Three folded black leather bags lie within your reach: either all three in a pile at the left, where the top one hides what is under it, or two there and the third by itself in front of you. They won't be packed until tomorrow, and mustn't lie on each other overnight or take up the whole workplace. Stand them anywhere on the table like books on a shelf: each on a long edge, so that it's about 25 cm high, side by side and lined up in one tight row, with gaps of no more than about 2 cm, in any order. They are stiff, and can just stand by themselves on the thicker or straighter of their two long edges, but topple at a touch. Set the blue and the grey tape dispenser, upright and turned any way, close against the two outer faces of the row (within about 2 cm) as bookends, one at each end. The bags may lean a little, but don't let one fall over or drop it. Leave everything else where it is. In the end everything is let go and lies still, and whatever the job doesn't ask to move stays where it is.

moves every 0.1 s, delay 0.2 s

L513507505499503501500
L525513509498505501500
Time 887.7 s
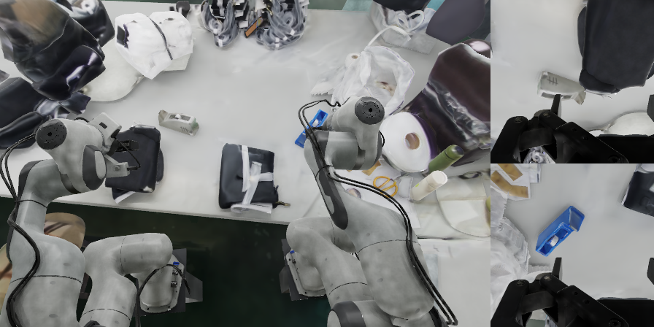C561 R566696388496589545401502488087e563648239 L388693371498589546400502492088e412647225

L537519514497508501500
L532515514497506501500
L535516515497506500500
L538516517497506500500
L543519518497507500500
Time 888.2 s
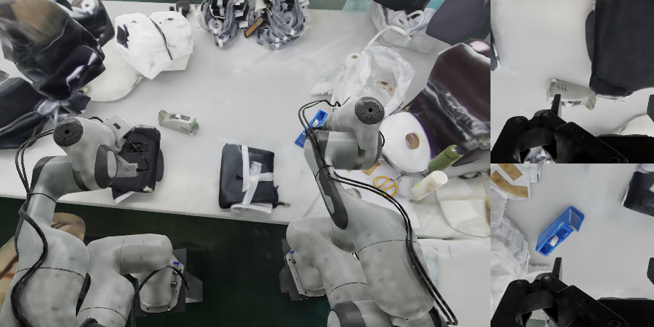C561 R566696388496589545401502488087e563648239 L396698374498590543400499499088e410645227

L534514515497505499500
L535516515497505499500
L537516516497506499500
L543517518497507500500
L535513515497505499500
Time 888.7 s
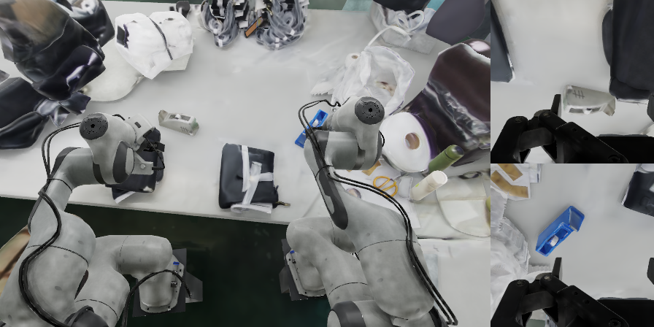C561 R566696388496589545401502488087e563648239 L408705378501592539400497508088e407639234

L537513516497505500500
L539513518496505500500
L544515520496507500500
L536511517497505499500
L537513518496505499500
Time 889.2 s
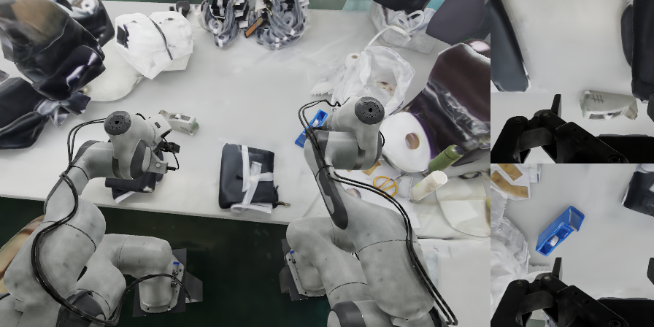C561 R566696388496589545401502488087e563648239 L420711383502593536402495517088e405633243

L539514519496505499500
L545516520496507499500
L537512517496505499500
L539513517496505499500
L540514519496505500500
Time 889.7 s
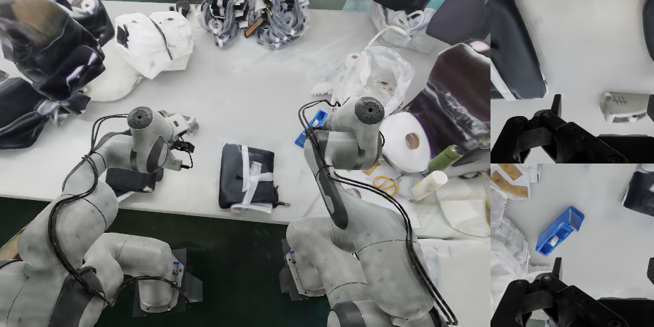C561 R566696388496589545401502488087e563648239 L432718387503595531404495526088e406627254

L546516520496506500500
L537513517497505499500
L539514518496505499500
L540515519496506499500
L546517520496507500500
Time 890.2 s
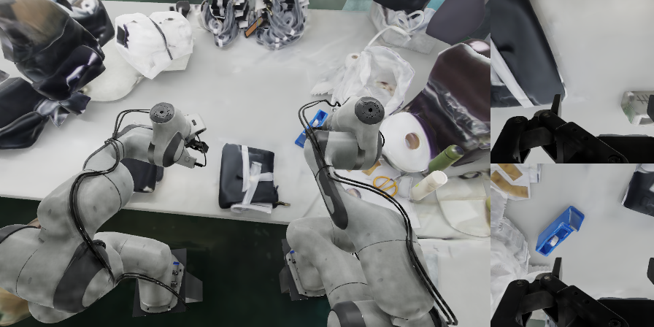C561 R566696388496589545401502488087e563648239 L443723392504596527406495534088e408623267

L538513517497505500500
L539515518496505500500
L539516519496506500500
L544517521496507501500
L535513518497506501500
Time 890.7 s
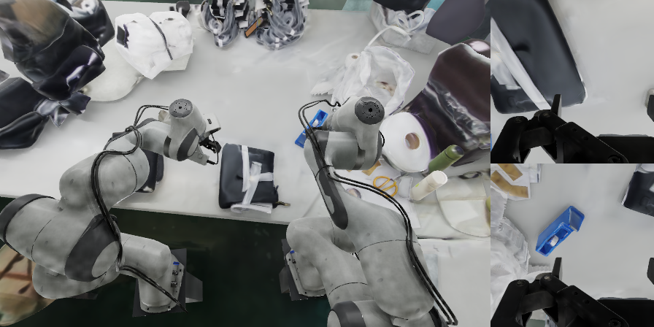C561 R566696388496589545401502488087e563648239 L455729396506597522409496541088e411621281

L537515519497506501500
L538516520497506501500
L543518522497508502500
L535514518498506501500
L537515519497506501500
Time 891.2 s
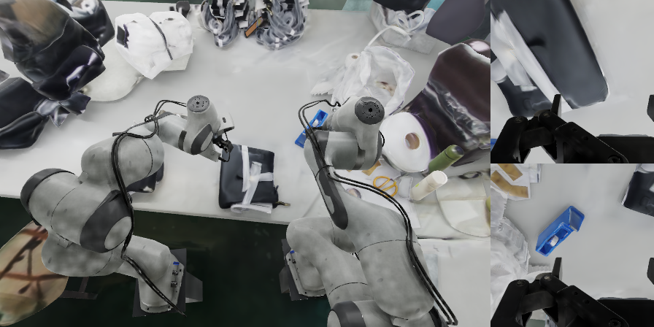C561 R566696388496589545401502488087e563648239 L468736401506598517413497550088e415622294

L538516520497506502500
L543518521497507502500
L535514517497505502500
L536516517496505502500
L537516517495506503500
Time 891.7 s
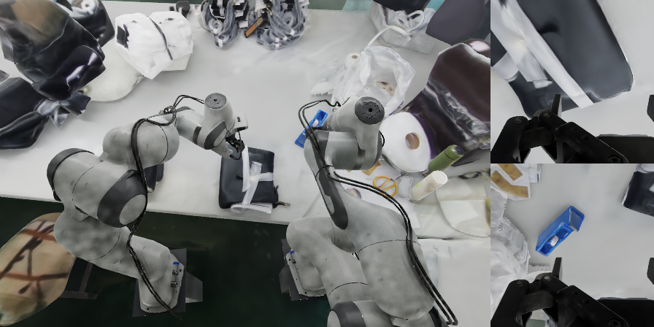C561 R566696388496589545401502488087e563648239 L480742406507599514418497557088e420625307

L541517518495507503500
L533513515496505503500
L535515516496506503500
L536516517495506503500
L541518518495507504500
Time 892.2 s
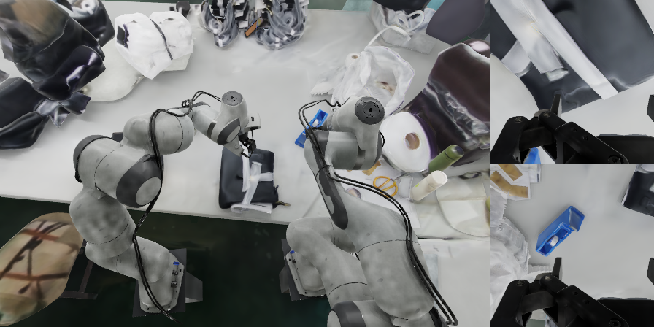C561 R566696388496589545401502488087e563648239 L492748410507599510423499564088e425631319

L532513515496506503500
L534516516496506503500
L535518518496506503500
L537519519496506503500
L540524520497505503500
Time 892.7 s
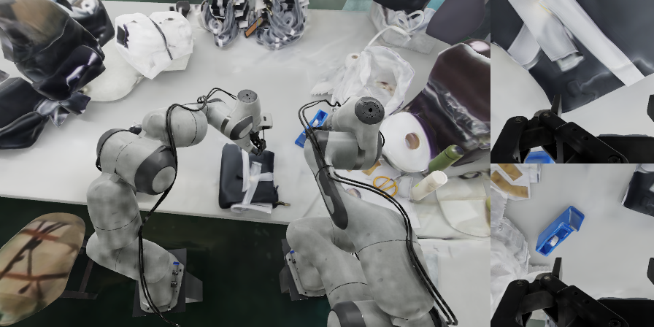C561 R566696388496589545401502488087e563648239 L503755415505600506427500569088e431639330

L540527521497505503500
L538528521498504503500
L531523520498503503500
L526521519
L521517518
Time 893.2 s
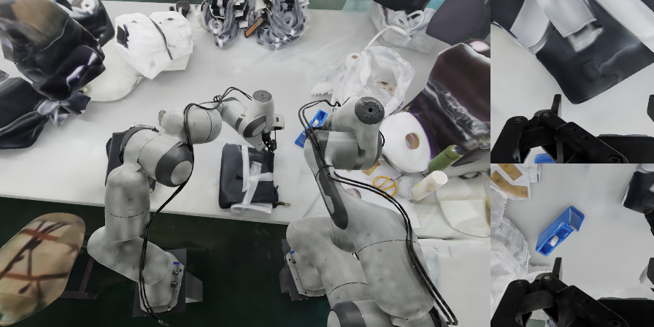C561 R566696388496589545401502488087e563648239 L517764419505600502432502573088e438650339

L518514517
L516511514
L513509512
L511507511
L509505510
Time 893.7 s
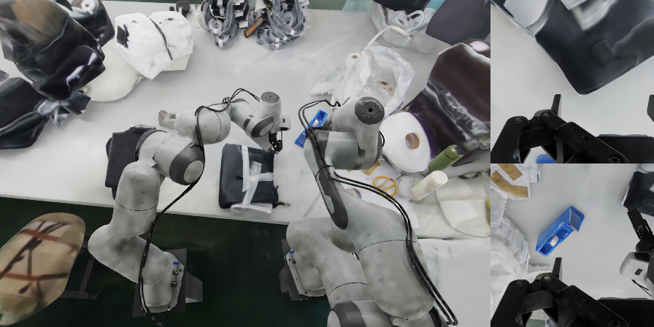C561 R566696388496589545401502488087e563648239 L523770423505600501432503574088e443659344

L508505509
L507505508
L507505508
L505503507501499503500
L504501506501499503500
